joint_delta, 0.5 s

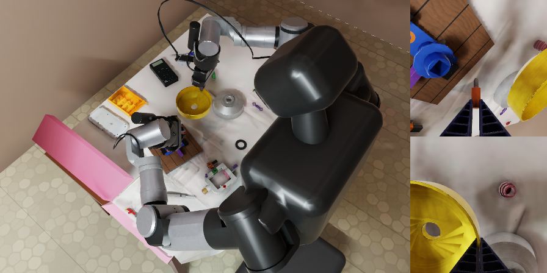R joints -68 -48 52 -70 -73 80 -69, 487 -221 110, 16 9 -98, 22 -97 -6, 3. L joints -48 28 -33 -82 68 71 17, 421 -28 95, 12 -57 -81, 53 -65 54, 10. Camera -42 415 1153, 32 -39 -86, -78 -62 -1

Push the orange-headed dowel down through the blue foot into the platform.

R500500500500500500500497 L470493553607556540400490
